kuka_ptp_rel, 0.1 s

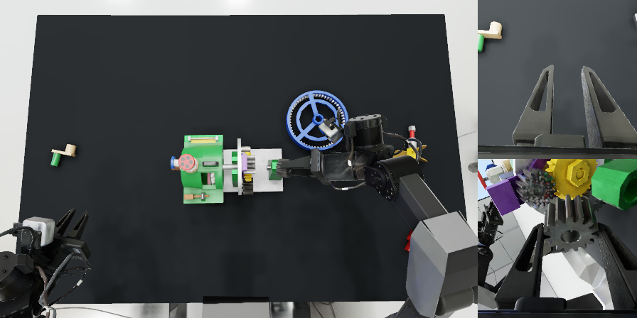R joints 14 103 -98 39 52 34, 398 -106 157, 1 87 -48, -19 -47 -86, 42. L joints 24 50 -34 -4 -32 10, 297 340 191, 78 -12 -61, -15 -99 0, 21. Camera 325 3 853, 14 0 -99, 0 -100 0

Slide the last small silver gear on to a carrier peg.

R: PTP_REL {A1 -0.08, A2 2.24, A3 -1.46, A4 -2.22, A5 3.52, A6 -0.31}
R: GRIP(0.0)
